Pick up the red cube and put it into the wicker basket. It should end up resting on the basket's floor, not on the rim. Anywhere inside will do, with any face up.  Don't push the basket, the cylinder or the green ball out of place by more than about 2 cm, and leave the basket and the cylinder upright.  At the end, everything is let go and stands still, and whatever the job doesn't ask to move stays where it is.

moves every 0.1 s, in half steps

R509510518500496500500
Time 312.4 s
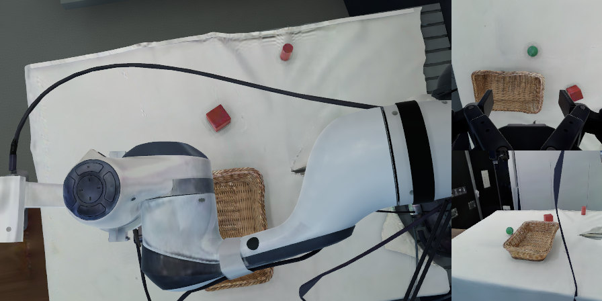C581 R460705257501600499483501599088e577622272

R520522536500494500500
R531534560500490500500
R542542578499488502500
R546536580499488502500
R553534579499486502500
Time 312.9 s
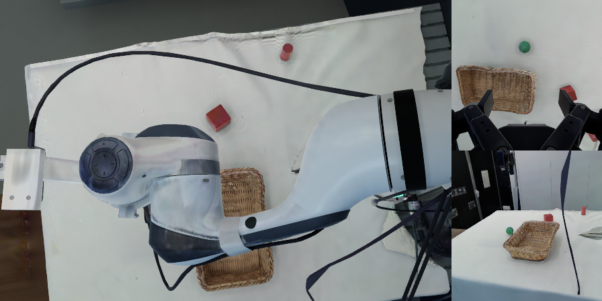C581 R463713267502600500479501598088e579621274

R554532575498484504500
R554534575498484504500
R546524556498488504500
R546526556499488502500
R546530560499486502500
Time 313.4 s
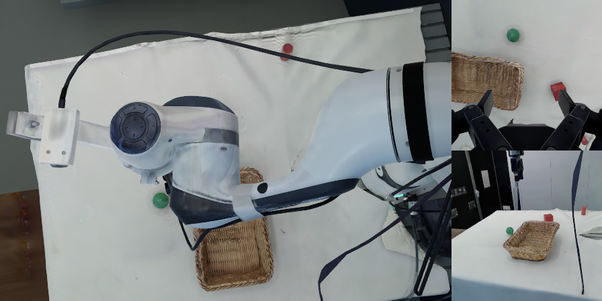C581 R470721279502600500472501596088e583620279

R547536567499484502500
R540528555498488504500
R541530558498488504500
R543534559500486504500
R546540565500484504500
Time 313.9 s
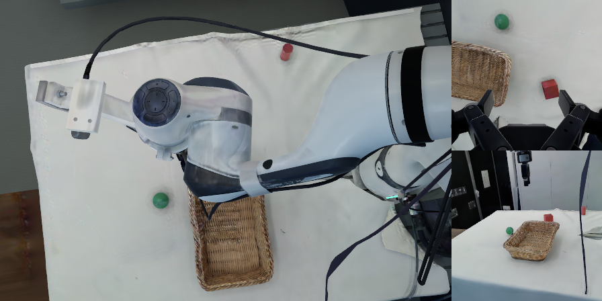C581 R475728289502600500466501594088e586619282

R540530551498486504500
R542534551499486502500
R541536553499486502500
R543544559498484504500
R534534548498488504500
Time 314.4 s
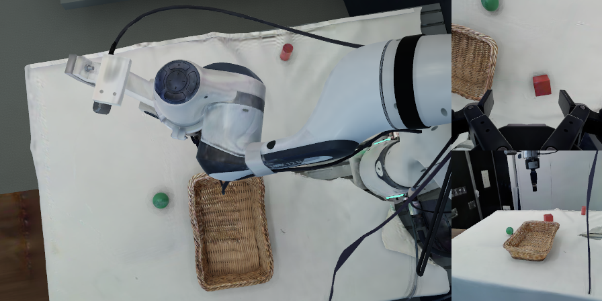C581 R482737300502600500459501591088e586619285

R536540549499488502500
R534546550499488502500
R534556554499486502500
R525548544499488502500
R524558543499490502500
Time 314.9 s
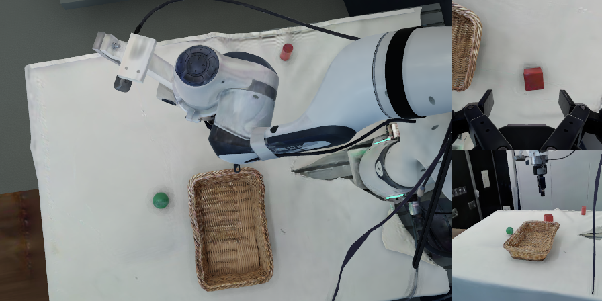C581 R488746310501600500452500588088e586619286

R521568539499490502500
R522578542499488502500
R518566536500492500500
R515564534500492500500
R507558526500492500500
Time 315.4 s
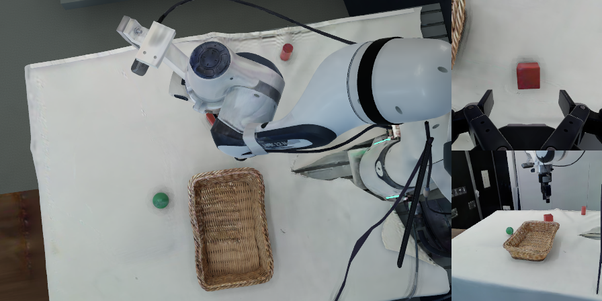C581 R492757316501600500446501584088e579621283

R504554520500492500500
R505550518500494500500
R503542512
R501536507
R500530504
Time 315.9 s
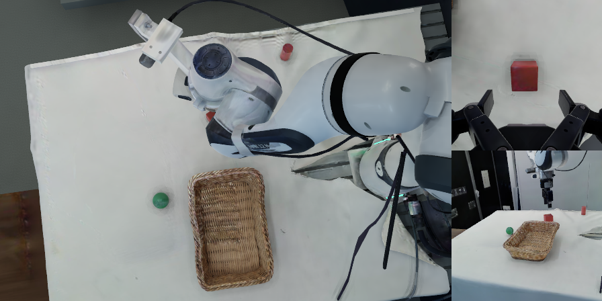C581 R493765318501600500444501583088e573624279

R499526502
R499524502
R499524502
R498524504
R498520504
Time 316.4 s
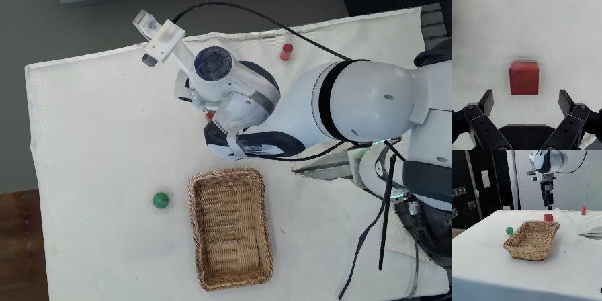C581 R493769319501600500443501582088e569625278

R498514504
R496510503
R496506500
R496504500
R496502500
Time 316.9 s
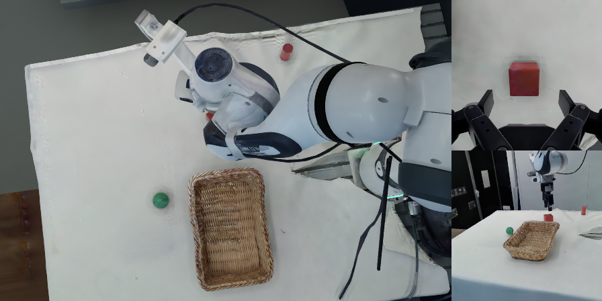C581 R493770319501600500443501582088e568626278

R496502503
hold
hold
hold
hold
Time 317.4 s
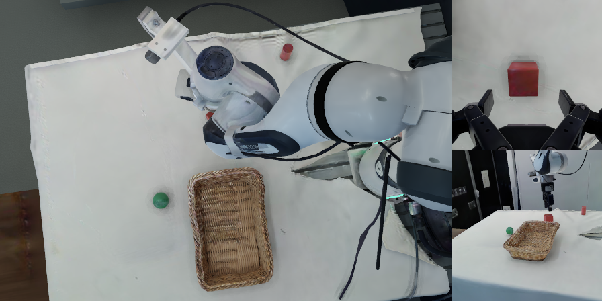C581 R493770319500600499444501583088e568626278

hold
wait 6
R502516496
R503532495
R504552495
R504566500
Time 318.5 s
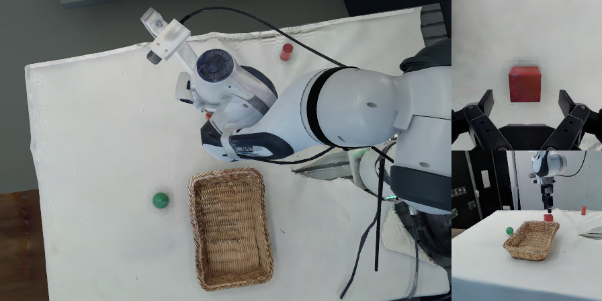C581 R492774317500600498444501583088e565628277

R505566504
R504560506
R499544506
R496530505
R494518504
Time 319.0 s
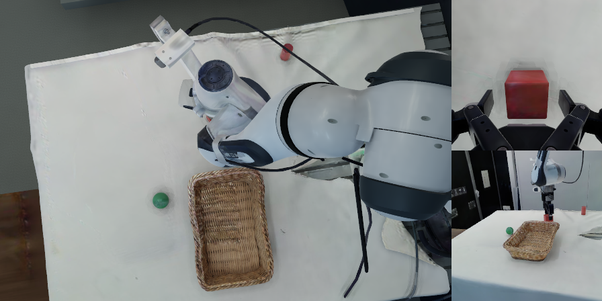C581 R494784318501600500444501583088e557633275

R494510504
R496506505
R498504504
R498502504501500503460
R498500504501500503460
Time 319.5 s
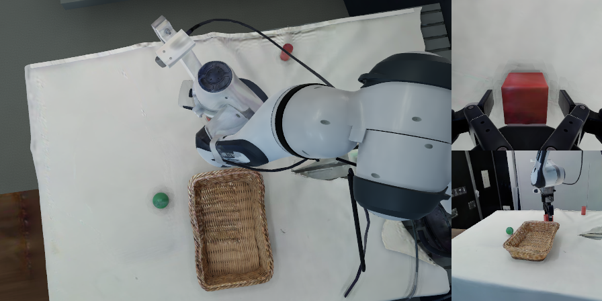C581 R493786318501600499444501583081e555634275

R499498502501500503460
R499498502501500503460
R499498502499500502460
R502498501500500500460
R502498501500500500460
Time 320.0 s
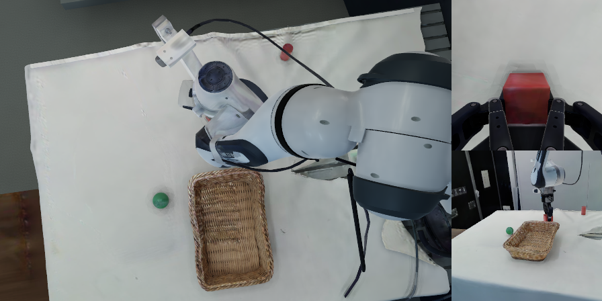C581 R493786318500600500444500583051e556634275

R502498501500500500460
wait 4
R501476498
R502456496
R503424490
R504394478
R509372453
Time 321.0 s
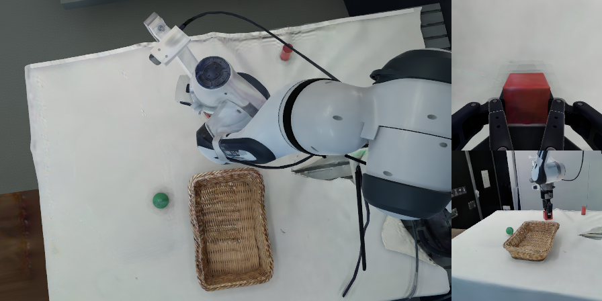C581 R491779320500600502443498582051e560631276

R518362431
R526376419494502499490
R530394415491502500490
R532432435491502500490
R529462459494502499490
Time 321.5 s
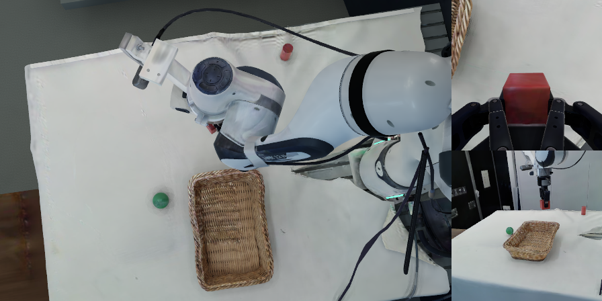C581 R491759310498600500443499582051e579621281

R526484479
R522496491500502496490
R518498491501502494490
R513496491
R510494489
